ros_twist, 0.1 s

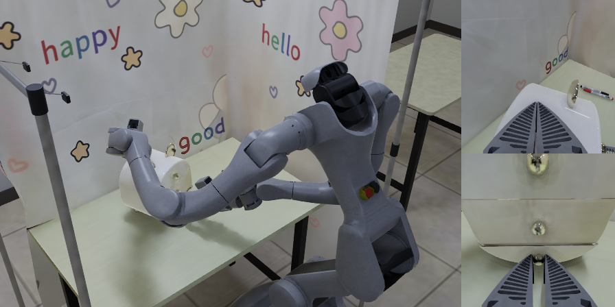R 489 189 48, 80 29 -53, 34 -94 0, 20. L 620 242 250, 52 -55 -65, -73 -69 -1, 0. Camera -794 1015 1332, 63 -53 -56, -64 -77 0

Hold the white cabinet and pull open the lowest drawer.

right_twist: {linear: {x: -0.142, y: -0.055, z: -0.002}, angular: {x: 0.00, y: 0.00, z: 0.00}}
right_gripper: {position: 0.006}
left_twist: {linear: {x: 0.000, y: 0.000, z: 0.000}, angular: {x: 0.00, y: 0.00, z: 0.00}}
left_gripper: {position: 0.000}
